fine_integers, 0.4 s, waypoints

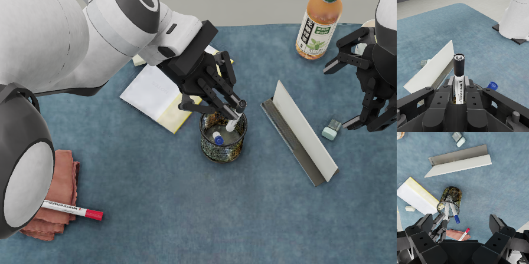R 386 -237 262, -2 46 -89, -96 -25 -10, 85. L 420 -77 156, -42 -67 -61, -83 56 -5, 14. Camera 20 -17 1004, 38 0 -92, -1 -100 0
38557,-23698,26233,-21896,16577,4233,8477,42002,-7682,15641,10471,-20375,5782,1363

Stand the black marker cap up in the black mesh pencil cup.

38570,-23706,26233,-21895,16578,4236,8492,42545,-7712,13698,10414,-20285,5809,9
